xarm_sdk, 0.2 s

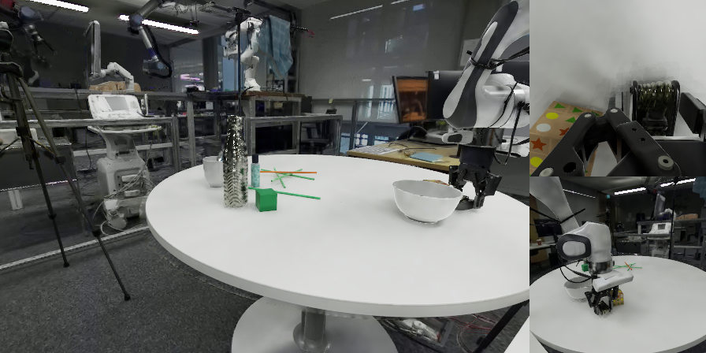R 382 -251 17, 0 0 -100, -93 36 0, 59. Camera 106 644 285, 80 -54 -27, -55 -83 1
arm.set_servo_cartesian([382.3, -250.5, 16.8, 179.8, 0.0, -111.3])
arm.set_gripper_position(568)

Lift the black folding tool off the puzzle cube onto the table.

arm.set_servo_cartesian([381.5, -249.9, 17.7, 179.8, 0.0, -111.3])
arm.set_gripper_position(174)
